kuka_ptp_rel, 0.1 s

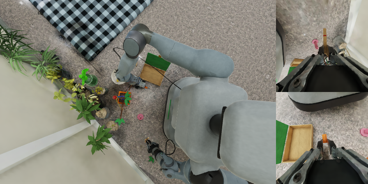R joints 22 73 -124 76 11 42 -31, 252 -159 127, -57 13 -81, 23 97 0, 15. L joints 124 -75 -50 -133 -143 -13 -48, 181 266 220, 45 -20 -87, 81 50 30, 10. Camera 286 -44 1251, 2 -6 -100, -99 -15 -1

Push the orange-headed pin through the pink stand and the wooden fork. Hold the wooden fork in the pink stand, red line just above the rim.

R: PTP_REL {A1 -0.46, A2 -0.42, A3 0.57, A4 -0.32, A5 1.20, A6 -0.03, A7 -0.53}
R: GRIP(0.0)
L: PTP_REL {A1 -0.61, A2 -0.57, A3 0.64, A4 0.41, A5 -0.83, A6 -0.35, A7 0.29}
L: GRIP(0.0)
